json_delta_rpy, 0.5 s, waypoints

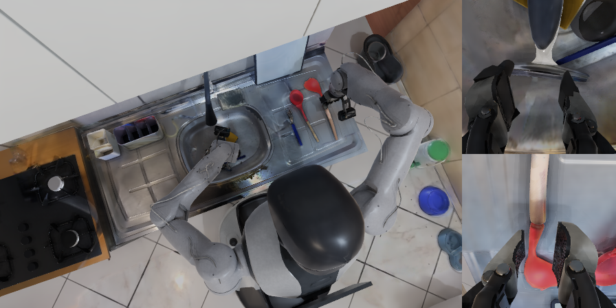R 425 -410 53, -10 2 -99, -2 100 2, 27. L 378 123 -16, 10 8 -99, -48 -87 -12, 40. Camera 194 137 1345, 13 -5 -99, -35 -94 0

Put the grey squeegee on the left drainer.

{"right": {"position": {"x": 0.4, "y": 7.9, "z": 29.5}, "rotation": {"roll": 0.0, "pitch": -0.2, "yaw": 0.0}, "grip": 0.23}, "left": {"position": {"x": 2.9, "y": -6.2, "z": -3.0}, "rotation": {"roll": 0.2, "pitch": 0.4, "yaw": -0.1}, "grip": 0.32}}
